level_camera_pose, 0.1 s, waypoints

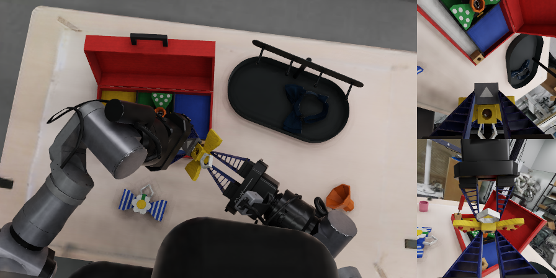R 3 1053 155, -82 -1 57, 53 -37 76, 22. L -40 1052 186, 39 91 16, 54 -37 76, 40. Camera 1222, 0 98 18, 100 0 0
R501763289418499557553463576022 L490763296539591516554463576040

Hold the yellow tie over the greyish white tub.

R501763289418499557553464576000 L489765298539591516554464576000
